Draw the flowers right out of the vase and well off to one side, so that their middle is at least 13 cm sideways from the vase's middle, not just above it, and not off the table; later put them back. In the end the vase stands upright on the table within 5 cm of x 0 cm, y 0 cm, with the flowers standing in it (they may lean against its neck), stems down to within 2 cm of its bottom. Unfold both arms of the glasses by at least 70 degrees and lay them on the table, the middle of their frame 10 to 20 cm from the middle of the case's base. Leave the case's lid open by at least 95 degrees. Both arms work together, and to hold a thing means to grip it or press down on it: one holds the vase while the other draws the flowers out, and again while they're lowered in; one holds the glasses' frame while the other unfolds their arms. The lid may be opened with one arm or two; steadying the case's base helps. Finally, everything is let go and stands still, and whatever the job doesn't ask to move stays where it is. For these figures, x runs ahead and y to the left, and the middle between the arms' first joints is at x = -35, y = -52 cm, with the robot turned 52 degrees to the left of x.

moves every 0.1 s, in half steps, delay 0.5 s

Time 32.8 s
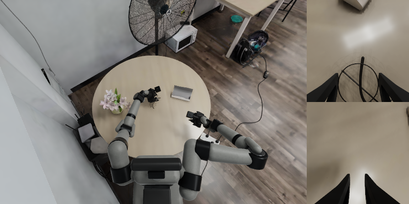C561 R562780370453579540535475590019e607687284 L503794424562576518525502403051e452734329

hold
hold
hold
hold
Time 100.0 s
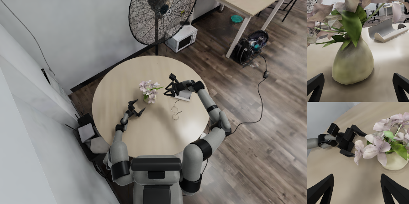C561 R515742406414550500521536591062e584704322 L471786406575498566565520427089e432761290

L496490500
L496488505
L498490505
L498490505
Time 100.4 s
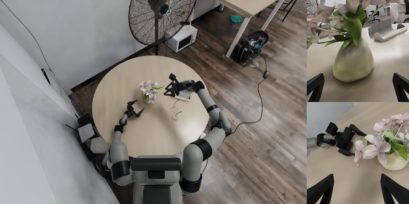C561 R515742406414550500521536591062e584704322 L469786404575498566565520427089e431761288

L498488505
L498490505
L498490505
L497494504
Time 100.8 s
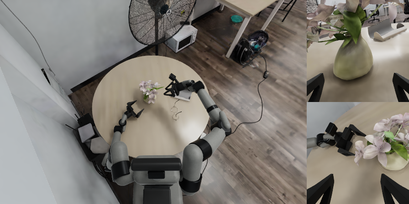C561 R515742406414550500521536591062e584704322 L468786404575498566565520427089e431761288

L498496501
hold
hold
hold
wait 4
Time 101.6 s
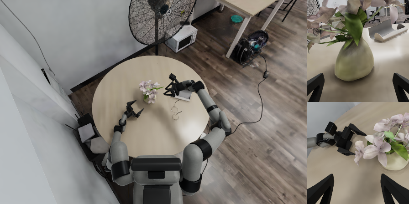C561 R515742406414550500521536591062e584704322 L468785404575497566565520427089e431761288

hold
hold
hold
hold
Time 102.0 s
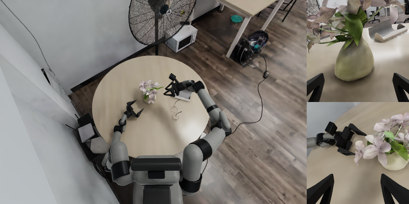C561 R515742406414550500521536591062e584704322 L468785404575497566565520427089e431761288

hold
hold
hold
hold
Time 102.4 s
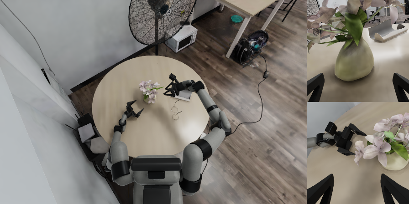C561 R515742406414550500521536591062e584704322 L468785404575497566565520427089e431761288

done
